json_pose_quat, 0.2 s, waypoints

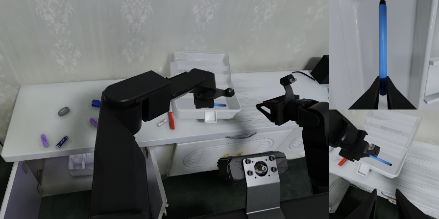R 507 -286 516, 77 28 -57, 34 -94 0, 29. L 653 -153 389, 35 -24 -91, -92 11 -38, 10. Base. Camera 81 193 1022, 64 -22 -73, -20 -97 12
{"right": {"position": [0.507, -0.286, 0.516], "rotation": [0.079, -0.873, -0.153, -0.456], "gripper": 0.029}, "left": {"position": [0.653, -0.153, 0.389], "rotation": [0.057, -0.634, 0.743, -0.208], "gripper": 0.010}, "base": [0.000, 0.000, 0.000]}

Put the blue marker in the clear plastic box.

{"right": {"position": [0.507, -0.287, 0.517], "rotation": [0.078, -0.877, -0.154, -0.449], "gripper": 0.030}, "left": {"position": [0.659, -0.156, 0.375], "gripper": 0.000}, "base": [0.000, 0.000, 0.002]}
